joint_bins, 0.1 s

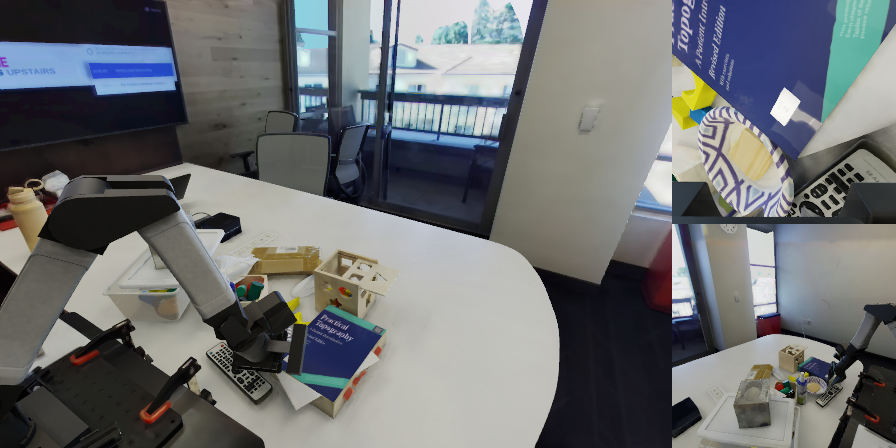R joints -32 129 55 4 -25 41, 356 -103 67, 49 20 -85, -79 -32 -53, 31. Camera -14 -529 654, 79 43 -44, 48 -88 0

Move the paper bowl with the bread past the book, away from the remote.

128 128 128 128 128 128 108
